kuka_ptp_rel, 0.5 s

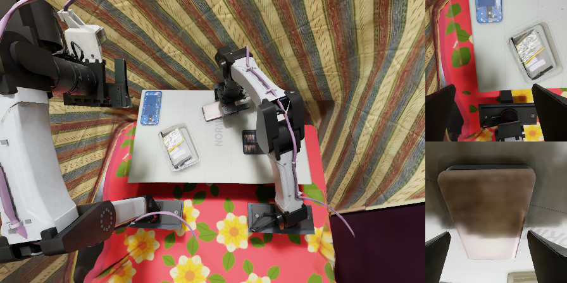R joints 23 138 119 -71 0 94, 415 -11 24, -1 0 -100, -94 -34 1, 87. L joints 10 85 112 -88 5 11, 274 269 306, 47 -1 -88, -3 -100 -1, 87. Camera 43 0 714, 30 3 -95, 3 -100 -2

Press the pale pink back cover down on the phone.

R: PTP_REL {A1 0.04, A2 -0.25, A3 1.50, A4 -1.77, A5 0.00, A6 0.04}
R: GRIP(87.0)
